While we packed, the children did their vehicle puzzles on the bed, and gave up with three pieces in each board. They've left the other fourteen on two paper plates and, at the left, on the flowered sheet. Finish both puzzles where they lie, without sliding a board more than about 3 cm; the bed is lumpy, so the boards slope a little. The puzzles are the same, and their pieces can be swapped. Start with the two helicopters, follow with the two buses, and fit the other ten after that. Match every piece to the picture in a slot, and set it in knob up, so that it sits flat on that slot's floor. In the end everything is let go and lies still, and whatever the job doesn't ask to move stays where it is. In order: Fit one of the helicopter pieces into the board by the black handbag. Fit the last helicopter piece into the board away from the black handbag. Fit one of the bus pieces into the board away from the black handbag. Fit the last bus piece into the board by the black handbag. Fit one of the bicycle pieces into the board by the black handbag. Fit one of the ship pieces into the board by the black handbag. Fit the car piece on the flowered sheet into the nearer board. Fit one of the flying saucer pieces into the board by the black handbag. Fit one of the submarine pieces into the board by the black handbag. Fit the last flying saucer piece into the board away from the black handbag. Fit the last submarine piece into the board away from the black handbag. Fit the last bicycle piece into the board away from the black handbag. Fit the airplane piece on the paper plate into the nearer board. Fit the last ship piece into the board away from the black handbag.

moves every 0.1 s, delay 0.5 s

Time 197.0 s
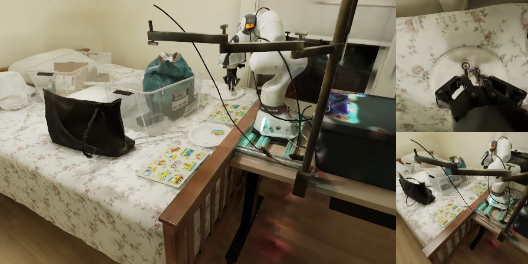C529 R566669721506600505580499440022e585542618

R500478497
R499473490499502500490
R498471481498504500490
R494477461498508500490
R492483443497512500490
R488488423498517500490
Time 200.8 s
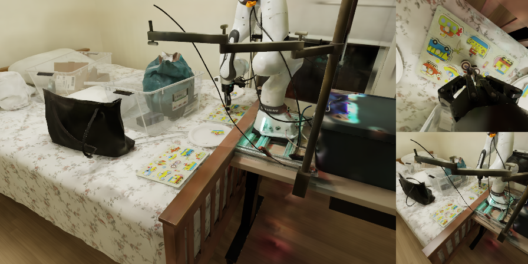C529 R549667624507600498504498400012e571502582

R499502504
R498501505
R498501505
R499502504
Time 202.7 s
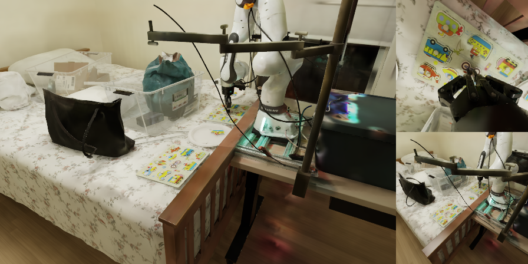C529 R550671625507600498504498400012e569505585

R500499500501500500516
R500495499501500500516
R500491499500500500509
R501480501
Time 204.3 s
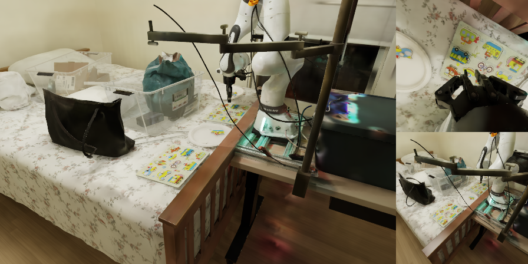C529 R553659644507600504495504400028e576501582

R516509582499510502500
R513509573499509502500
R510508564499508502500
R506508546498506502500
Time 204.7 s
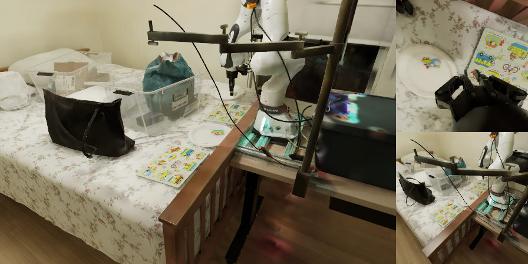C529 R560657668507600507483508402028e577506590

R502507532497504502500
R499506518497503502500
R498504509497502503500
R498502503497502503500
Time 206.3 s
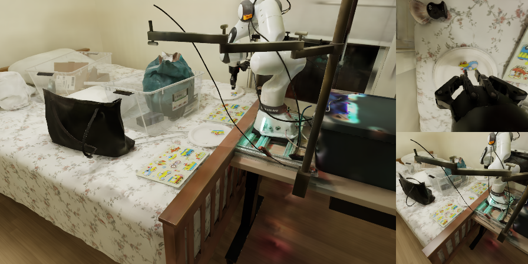C529 R567660702506600507468508406028e579523607

R501503500
R501507500
R501513499
R501517500500500500500
R501519501
R501518503500500501500
R500516505
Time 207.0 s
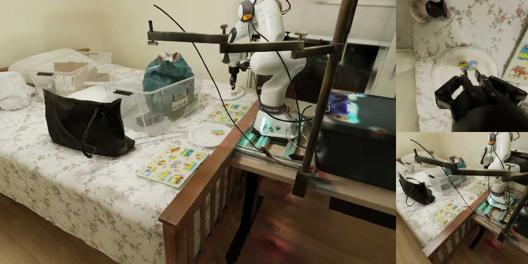C529 R567661702506600506468508405028e579523607

R499513506
R499510506
R498507505
R498504505
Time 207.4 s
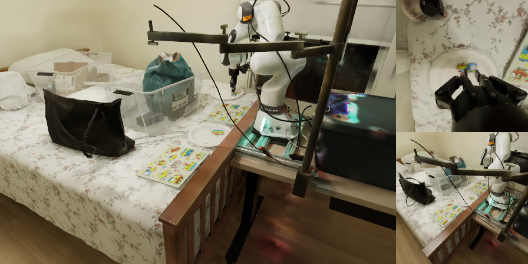C529 R567665701507600504468506405028e578525608

R498502505503500501500
R499501505503500501500
R499501504
R499502502
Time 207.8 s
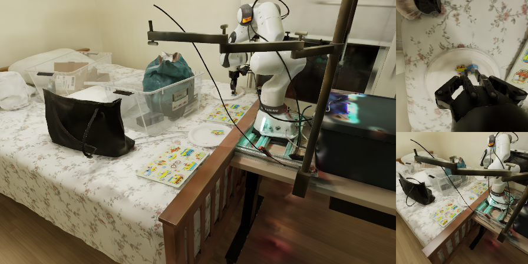C529 R568669701506600503468505405028e579528610

R500502500
R500501499
hold
R500499498
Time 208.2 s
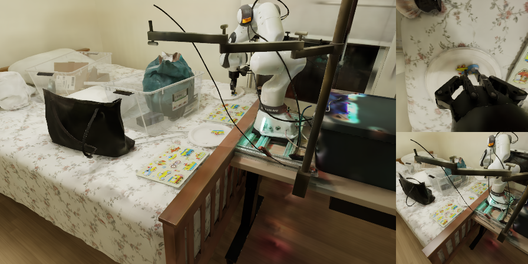C529 R567669702506600504468506405028e578528610

R500499498
R500499498
R500499498
R500499498
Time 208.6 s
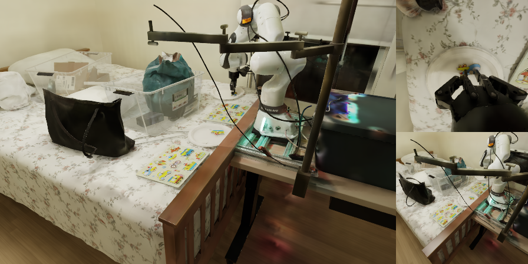C529 R567670702506600505468507405028e578529611

R500499498
R500498498
R500498499
R500498499
R500498499
R500498499
R500498499
R500498499
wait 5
R500500500500500499472
R500500500500500499472
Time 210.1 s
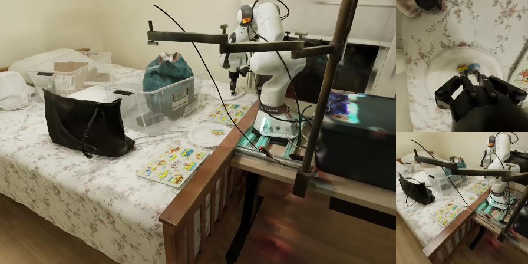C529 R567669702505600505468507405028e579528611

R500500500500500499474
R500500500500500499483
R500496500500500499488
R500493500500500499488
R500486500500500499488
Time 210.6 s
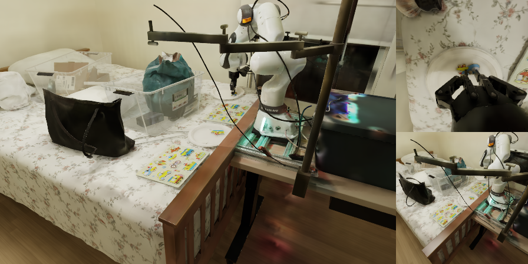C529 R567669702505600505468507405022e579528610

R500479499
R498476491499501499490
R495475483
R487481465498503499490
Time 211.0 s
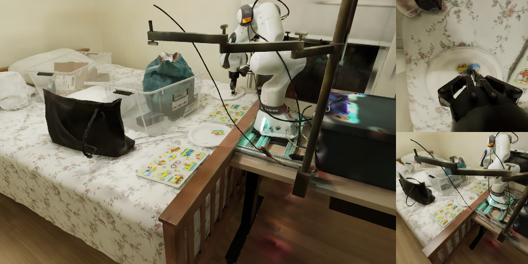C529 R567669702505600506468507405012e579528610

R480487450497505499490
R473493431497507499490
R469495420498508499490
R468496411499509499490
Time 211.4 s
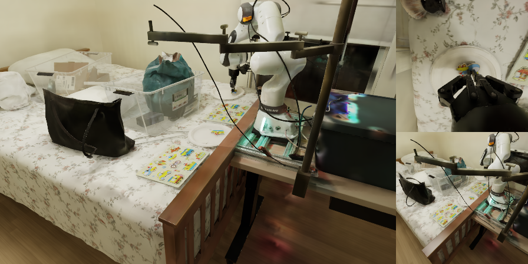C529 R567664703505600507469508405012e579525608

R469495407500509499490
R470493407500509498490
R470492408500509498490
R468491411501509498490
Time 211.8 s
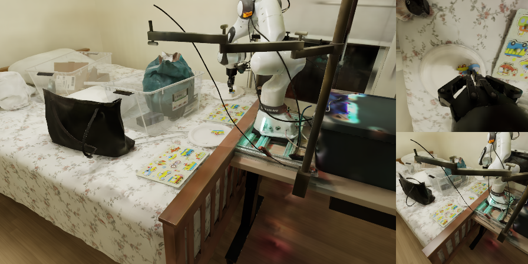C529 R560661689505600504465505406012e576518602

R467491413501509499490
R464492417501509499490
R461493420501509499490
R461497431501508500490
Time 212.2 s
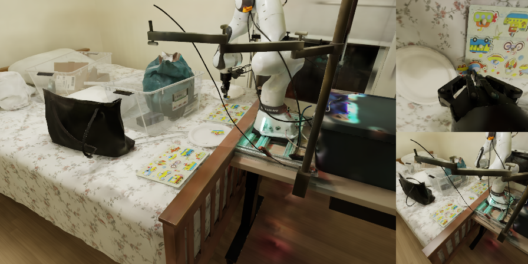C529 R548662662505600501457503410012e571509592

R460502441501507500490
R468508459501506500490
R475513473501505500490
R485516488501504500490
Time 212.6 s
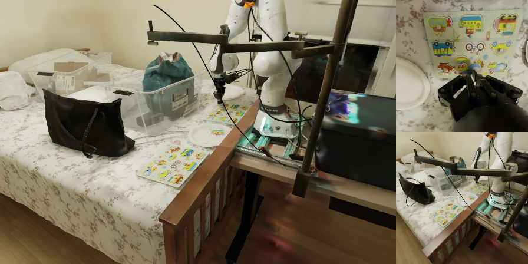C529 R536662634506600498450502413012e566503580

R491520497501503500490
R495520503
R496518505
R495513506
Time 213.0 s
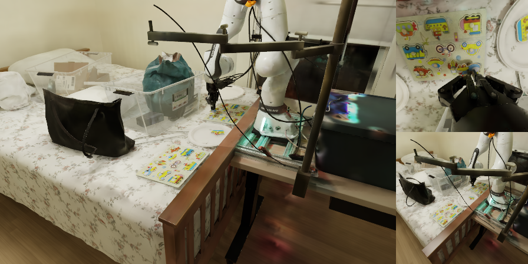C529 R524663615507600498445502416012e562501573

R494509507
R493506508
R493505509
R494504508
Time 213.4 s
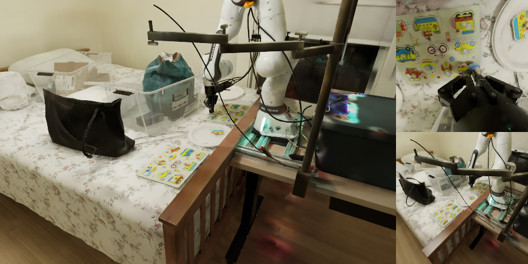C529 R523666611506600498444502417012e559502574

R496504506
R498503503
R500502501
hold
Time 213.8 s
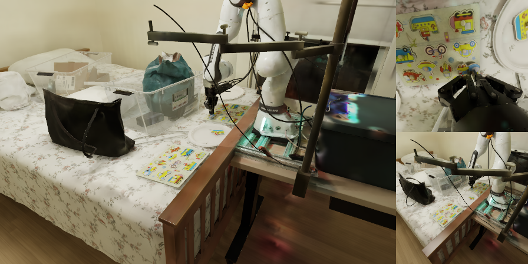C529 R523668611506600498443502418012e558504575

hold
R501498500
R501498500
R500498499
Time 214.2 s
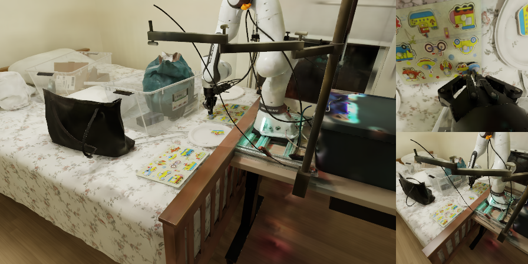C529 R521669613506600498442502418012e557505576

R500498499
R500498499
R500498499
R500498499
R500498499
R500498499
R501498499
R501498499
hold
hold
R502499499
R502500498
R502500498
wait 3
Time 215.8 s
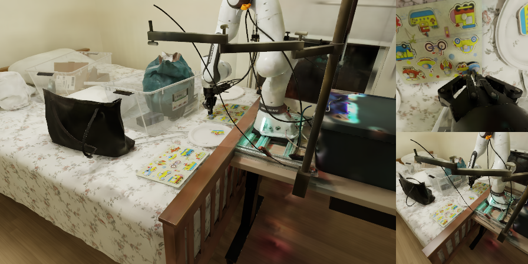C529 R521669613506600499443503418012e556505576

hold
hold
R500503500
R501506500
R501508500
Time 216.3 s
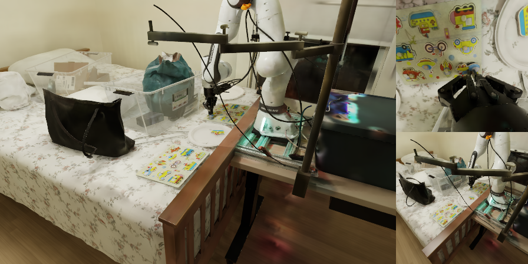C529 R521669613507600499443503418012e557505576

R501511500
R500511500
R500512501
R499511502
R499510502
R499509502
R499508503
R499509503
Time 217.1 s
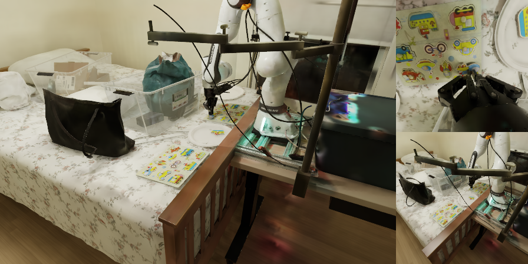C529 R522669612507600498443502418012e557505576

R499509503
R499508503
R498505503
R497503504
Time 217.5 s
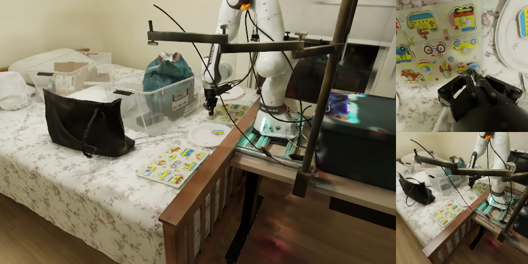C529 R522670612507600498443502418012e556506576

R497501504
R497501504
R498501503
R499502502
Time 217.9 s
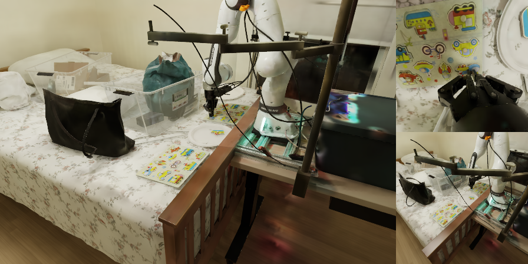C529 R523672612506600498443502418012e555507577

R500503501
R500503500
R501502499
hold
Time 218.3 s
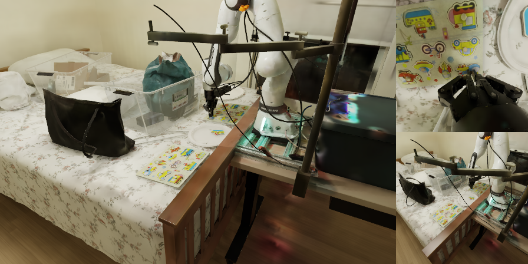C529 R522672612506600499443502418012e555507578

hold
hold
hold
R500499499500500500516
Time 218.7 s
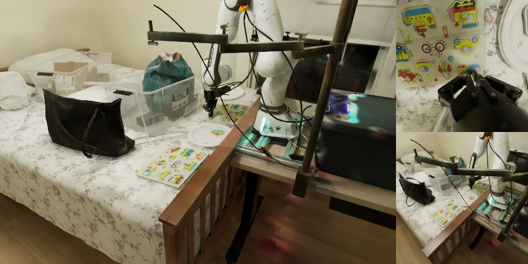C529 R522673613506600499443502418012e554508578

R500499499500500500516
R500495499500500500516
R500490499500500500509
R501480497
R501470496
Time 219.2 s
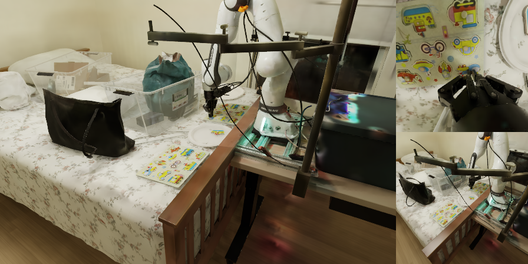C529 R522673613506600499443502418012e554508578

R504463484499502499500
R507459471498503497500
R511465449497505496500
R513472433496506495500
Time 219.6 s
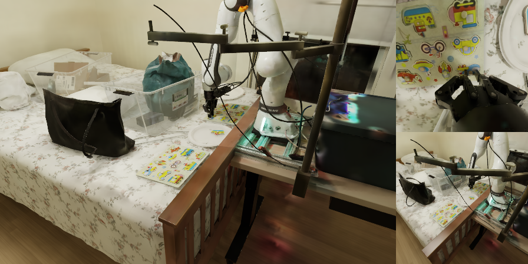C529 R522673613506600499443503418028e554507578

R516481417495508494500
R519486409494509494500
R520489408494510494500
R520490410494510494500
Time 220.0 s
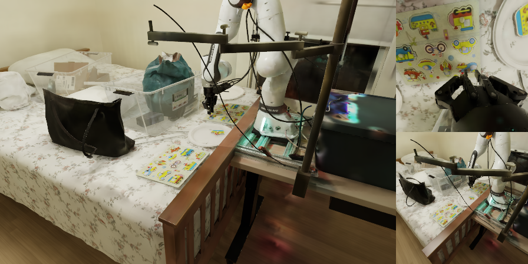C529 R521667611507600498441503419028e558503574

R519490421495509495500
R517491432496508495500
R515492451497506496500
R512493467498505497500
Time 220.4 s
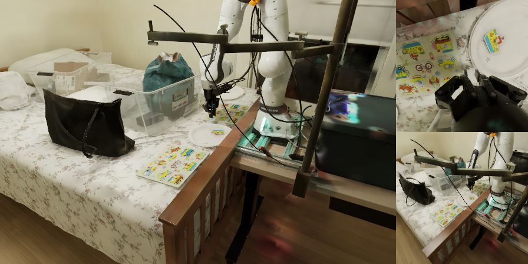C529 R524664589513599494436503423028e561498564

R509493481498504498500
R508493490498503499500
R506493494
R506493495
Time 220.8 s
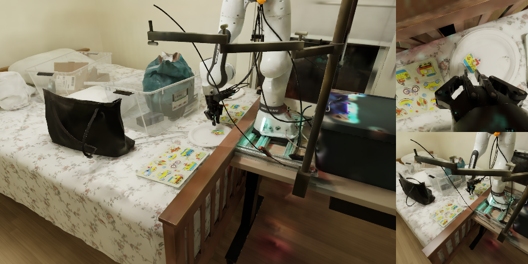C529 R527664565517598488430503428028e561496557

R506493496
R506493496
R505493497
R504494499
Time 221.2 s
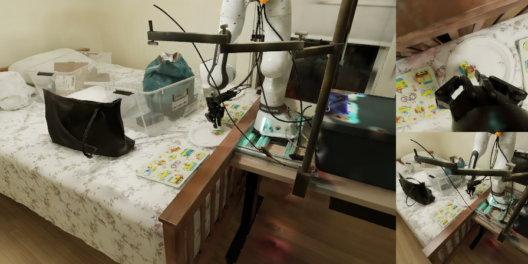C529 R528664560518597486428504430028e561496555

R503496500
R502498501
hold
R500502501
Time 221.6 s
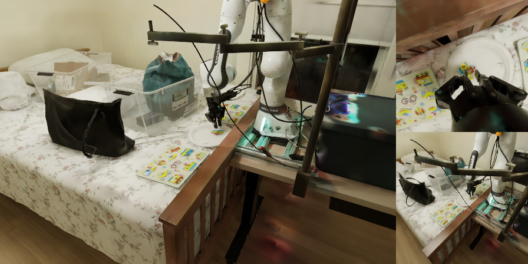C529 R529663559519597485427504431028e562495554

R499502501
R499502500
R499502500
R499502500
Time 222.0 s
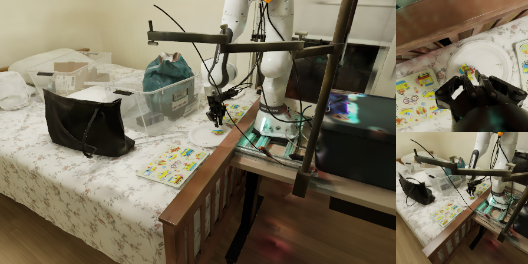C529 R530662559518597485428503431028e564494552

R499502500
R499502500
R499502500
R499502500
R498502500
R498502500
R497501501
R497501501
R498500501
hold
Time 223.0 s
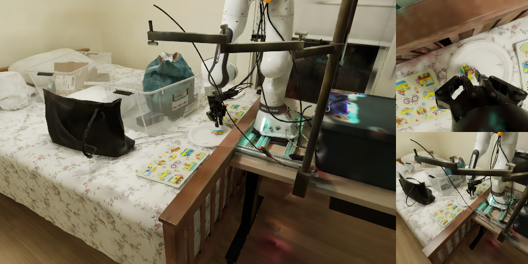C529 R530662559519597485428503431028e564494553

hold
hold
hold
R500504501
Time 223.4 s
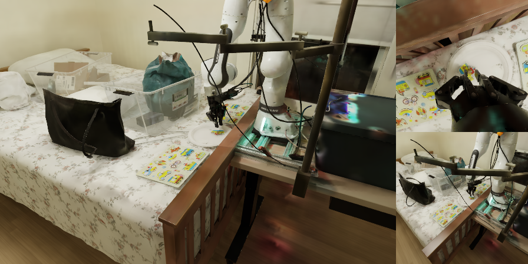C529 R530662559519597485428503431028e564494553

R500508501
R499513501
R498518502
R498520503
R498521503
R499519503
R499516502
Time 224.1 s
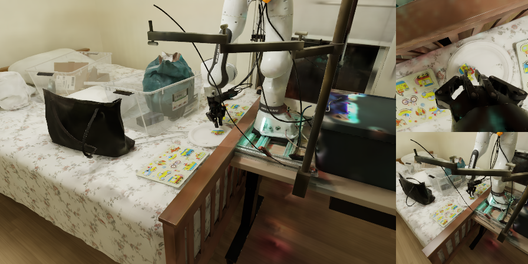C529 R530663559519597485428503431028e563495554

R499512502
R499509502
R499505502
R499503503
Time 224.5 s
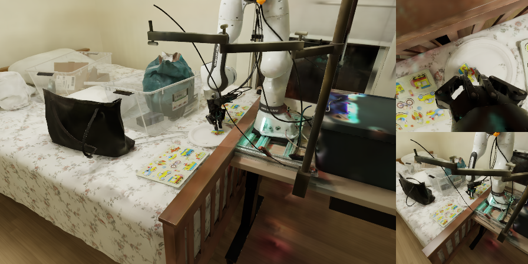C529 R530667559519597484427503431028e557498557

R499502503
R499501503
R499501502
hold
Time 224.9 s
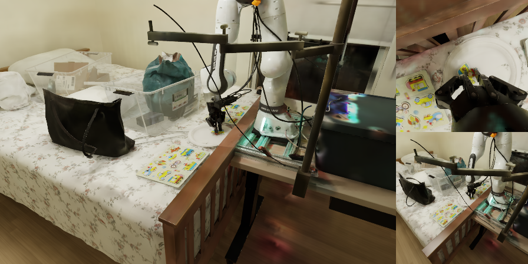C529 R530670559519597484427503431028e554500559

hold
hold
hold
hold
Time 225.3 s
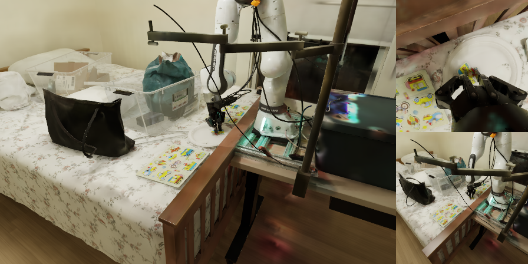C529 R530671559519597484427503431028e553501560

hold
hold
hold
hold
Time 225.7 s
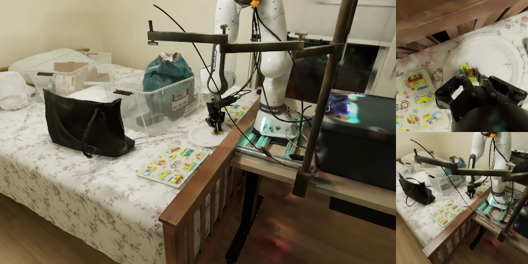C529 R529671559518597485428503431028e553501560

R501499501499500500472
R501499500499500500472
R501499500499500500474
R501499500499500500483
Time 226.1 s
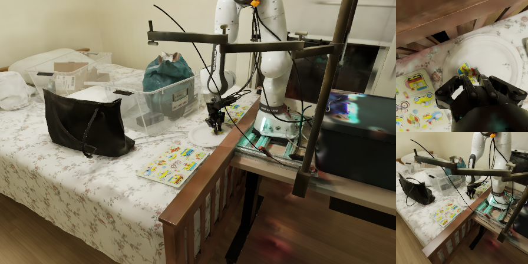C529 R529671559519597485428503431028e552501560

R501495500499500500488
R501491500499500500489
R501481500499500500489
R501471500
